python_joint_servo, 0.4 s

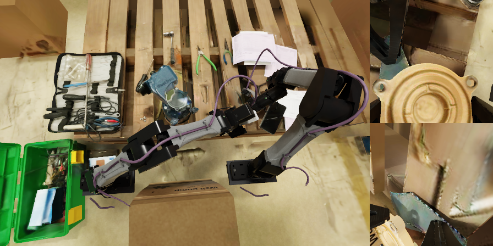R joints -18 122 68 -65 -30 -47, 261 -307 15, -24 61 -76, 27 -71 -66, 0. L joints -69 142 110 -22 2 3, 208 -264 36, 18 -56 -81, -96 -29 -1, 69. Camera 48 11 722, 24 -5 -97, -6 -100 4
right.servo_j([-0.319, 2.131, 1.192, -1.140, -0.530, -0.828])
right.gripper.move(0.000)
left.servo_j([-1.209, 2.478, 1.927, -0.389, 0.028, 0.057])
left.gripper.move(0.069)

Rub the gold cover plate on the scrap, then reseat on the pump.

right.servo_j([-0.314, 2.142, 1.182, -1.101, -0.498, -0.825])
left.servo_j([-1.214, 2.514, 1.943, -0.398, 0.026, 0.044])
left.gripper.move(0.055)
